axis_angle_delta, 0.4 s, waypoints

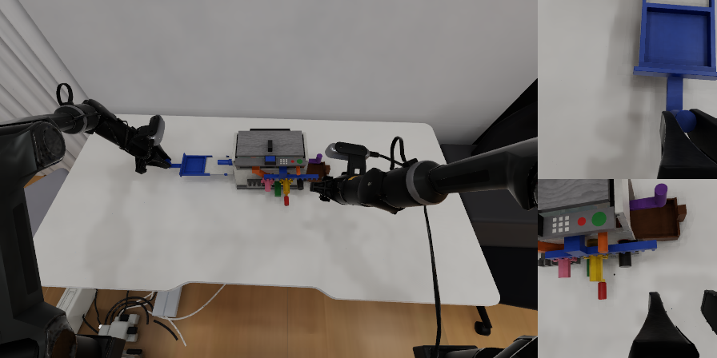R 351 -141 137, 51 17 -84, 2 -98 -19, 39. L 473 313 65, 6 -50 -86, -99 -11 -1, 16. Camera 22 -2 684, 54 2 -84, 3 -100 0

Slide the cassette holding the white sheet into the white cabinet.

right position: -1.3 9.5 -5.5; rotation: 0.28 -0.95 -0.15 14.9; gripper: 3.8
left position: 0.0 0.0 0.0; rotation: -0.02 -0.84 -0.54 0.2; gripper: 0.0
